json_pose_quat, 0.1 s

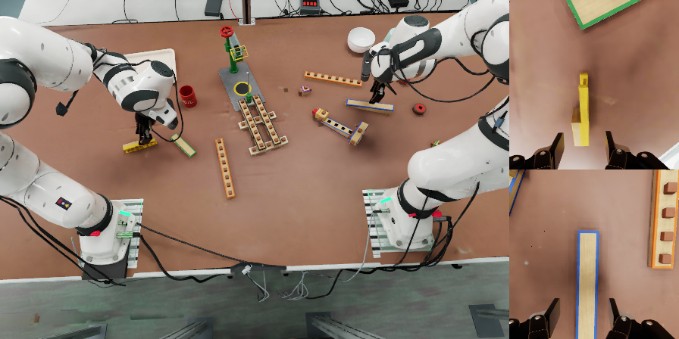R 445 -500 77, -1 0 -100, 96 -29 -1, 58. L 307 431 75, -16 48 -86, -95 -30 1, 50. Camera -257 11 1030, 39 -1 -92, -5 -100 -1
{"right": {"position": [0.445, -0.500, 0.077], "rotation": [0.002, -0.802, -0.597, 0.003], "gripper": 0.058}, "left": {"position": [0.307, 0.431, 0.075], "rotation": [0.151, -0.778, 0.572, 0.214], "gripper": 0.050}}

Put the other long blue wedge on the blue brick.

{"right": {"gripper": 0.057}, "left": {"position": [0.314, 0.432, 0.079], "rotation": [0.155, -0.767, 0.588, 0.205]}}
